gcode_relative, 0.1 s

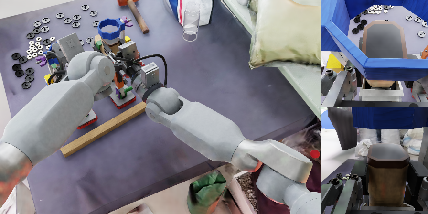R 855 -115 264, 98 18 2, 18 -98 -5, 42. L 800 42 275, 74 14 -65, 17 -99 -2, 42. Camera 107 52 1030, 50 -23 -84, -42 -91 0

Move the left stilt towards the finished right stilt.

T1 G91 G1 X0.0 Y0.0 Z0.0 A0.0 B0.0 C0.0 S20.4
T2 G91 G1 X0.0 Y0.0 Z0.0 A0.0 B0.0 C0.0 S19.5
